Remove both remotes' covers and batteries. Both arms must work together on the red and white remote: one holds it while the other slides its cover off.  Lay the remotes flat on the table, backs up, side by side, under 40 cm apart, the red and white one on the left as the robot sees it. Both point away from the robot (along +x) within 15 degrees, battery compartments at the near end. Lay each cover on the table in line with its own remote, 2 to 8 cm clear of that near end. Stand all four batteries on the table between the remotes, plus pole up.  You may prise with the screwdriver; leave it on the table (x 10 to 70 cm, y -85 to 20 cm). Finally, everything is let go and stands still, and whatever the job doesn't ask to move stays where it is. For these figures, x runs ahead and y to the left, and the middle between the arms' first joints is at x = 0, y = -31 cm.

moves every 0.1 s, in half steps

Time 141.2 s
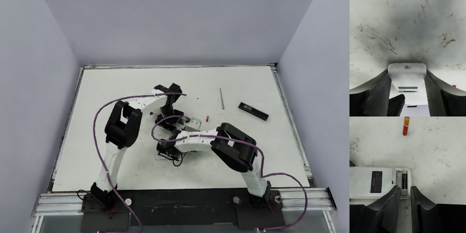C558 R520724365549543576586488451015 L497733379513599493549500587054

R506516510 L505504503
R508510509 L505502503
R507506508 L507502504
R509504508 L507504504
R508502507 L505504503
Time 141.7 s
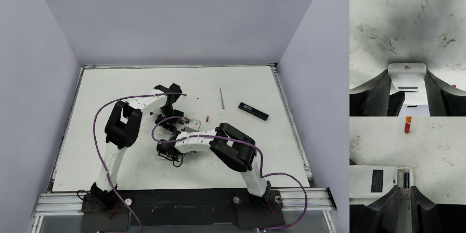C558 R519726365548544576587489451015 L497733379513599493549500587054

R510502506496500495500 L507504504
R509502505 L507502504
R507502504 L507502504
L505504503
L507502504
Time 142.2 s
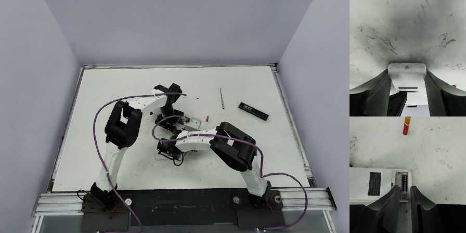C558 R520726366549544575586486452015 L497733379513599493549500587054

L505504503
L505504503
L507502504
R498504499 L507502504
R498508499 L507502504
R498512499 L505504503
R500514500 L505504503
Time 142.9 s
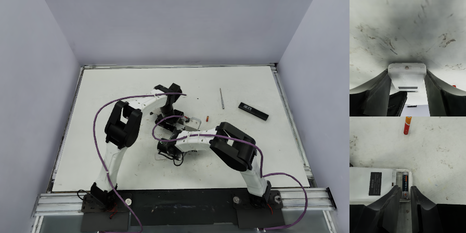C558 R520727366549544575587486452015 L497733379513599493549500587054

R501516498 L505504503
R501516498 L505504503
R501512498 L507502504
R501510498 L507504504
R501510498 L505504503
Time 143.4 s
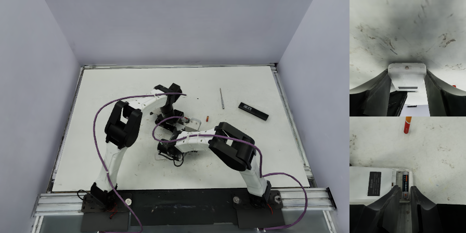C558 R520728366549543576587486452015 L497733379513599493549500587054

R499510497 L505504503
R499510497 L507504504
R499510497 L505504503
R501510498 L507502504
R499510497 L505504503
R499510497 L507504504
R500510496 L507504504
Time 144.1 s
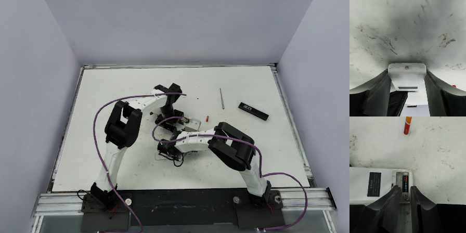C558 R520728367549542576587486452015 L497733379513599493549500587054

R500508496 L505504503
R500508496 L505504503
R500508496 L507502504
R500508496497502501495 L507504504
R500508496497502501495 L507502504
R500508496496502502493 L505504503
R499508497496502502494 L507502504
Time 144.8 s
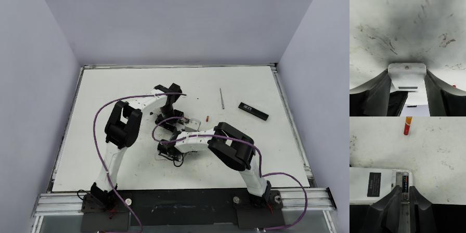C558 R520727367549541577587486452010 L497733379513599493549500587054

R498510496496502502495 L505504503
R499510495496502502495 L507502504
R499508495496502502495 L507502504
R500508496496502502495 L505504503
R500508496496502502505 L505504503
R499508495 L505504503
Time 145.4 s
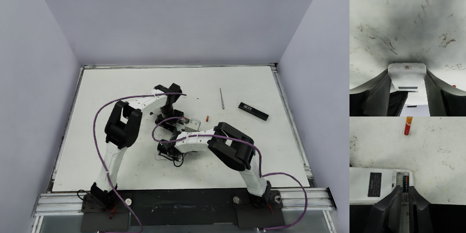C558 R520728367549541577587486452008 L497733379513599493548500587054

R499508495 L505504503
R500508496 L505504503
R500508496 L505504503
R500508496 L505502503
R499508495 L507502504
R500508496 L507504504
R500508496 L507502504
R500508496 L505502503
R499508495 L505504503
R499508495 L505504503
R500508496 L505504503
R500500496 L507502504
R500490496 L505502503
R500482496 L505504503
R500474496 L507502504
R500460496 L507504504
R500446496 L507502504
R500446496 L505504503
R500448496 L505504503
R502448497 L507502504
